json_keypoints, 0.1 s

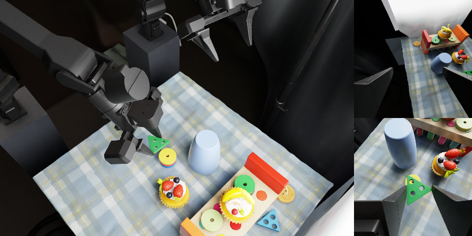R 384 -50 87, 49 28 -82, 49 -87 0, 41. L 388 179 231, 73 -12 -67, -17 -99 -1, 86. Camera 673 -241 673, -42 39 -82, 67 74 0
{"right": {"points": [325.2, -83.8, 186.4, 369.3, -23.6, 87.6, 399.1, -76.4, 87.3]}, "left": {"points": [299.7, 193.4, 311.5, 378.5, 126.3, 230.9, 396.8, 230.7, 231.5]}}

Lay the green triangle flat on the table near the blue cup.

{"right": {"points": [306.4, -23.4, 167.9, 354.7, 32.7, 69.7, 379.6, -15.5, 69.4]}, "left": {"points": [275.1, 232.6, 336.4, 362.8, 175.0, 257.6, 368.7, 280.9, 258.1]}}
